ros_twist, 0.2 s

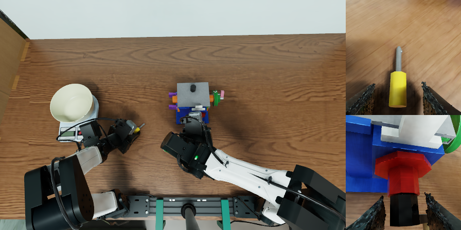R 278 -30 105, 78 -17 -61, 2 -96 30, 37. L 277 227 21, 54 -53 -66, -69 -72 2, 36. Camera 68 33 799, 34 4 -94, 0 -100 -4

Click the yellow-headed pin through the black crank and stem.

right_twist: {linear: {x: -0.038, y: 0.006, z: 0.035}, angular: {x: 0.00, y: 0.00, z: -0.01}}
right_gripper: {position: 0.037}
left_twist: {linear: {x: 0.001, y: -0.001, z: -0.005}, angular: {x: 0.01, y: -0.02, z: 0.00}}
left_gripper: {position: 0.030}
